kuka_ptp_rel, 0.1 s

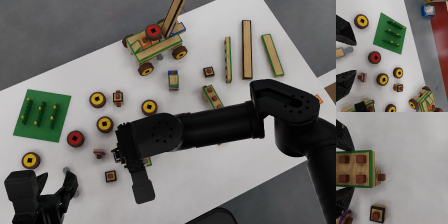R joints -70 -22 93 -91 33 -6 77, 424 -6 52, 13 -3 -99, 17 99 -1, 63. L joints -12 37 1 -129 109 84 66, 431 195 191, 62 -21 -76, -34 -94 -2, 48. Camera 221 -8 1004, 28 -13 -95, -43 -90 0

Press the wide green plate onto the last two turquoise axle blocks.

R: PTP_REL {A1 1.68, A2 0.33, A3 -1.02, A4 -1.31, A5 0.53, A6 8.20, A7 2.23}
R: GRIP(22.2)
L: PTP_REL {A1 3.52, A2 3.43, A3 -0.42, A4 -1.12, A5 -12.60, A6 -6.42, A7 -12.69}
L: GRIP(47.0)
